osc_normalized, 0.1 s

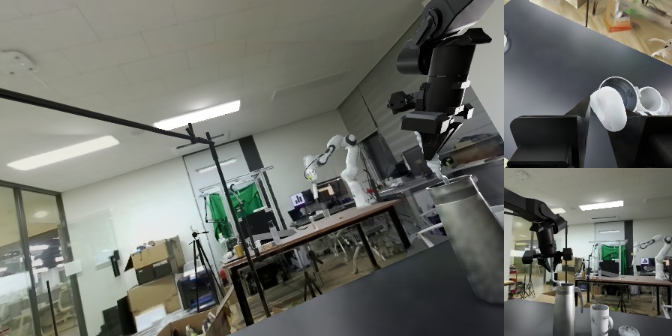R 503 31 297, 55 26 -80, 53 -84 9, 11. Camera 19 386 292, 98 -3 20, 4 -94 -34

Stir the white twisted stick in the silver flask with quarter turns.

[-0.009, -0.010, 0.005, -0.019, 0.012, 0.113, 1.00]
